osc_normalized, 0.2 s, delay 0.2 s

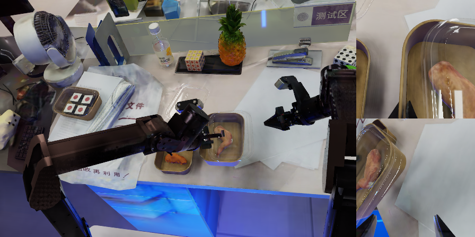R 376 -185 123, 8 79 -61, 59 -53 -61, 52. L 334 8 103, 57 -13 -81, 3 -98 18, 2. Camera -121 -192 834, 55 31 -77, 18 -95 -24

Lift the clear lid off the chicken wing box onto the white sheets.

[-0.066, -0.095, -0.048, 0.040, 0.278, -0.146, -0.18, -0.001, -0.005, -0.110, 0.000, 0.000, 0.000, 1.00]
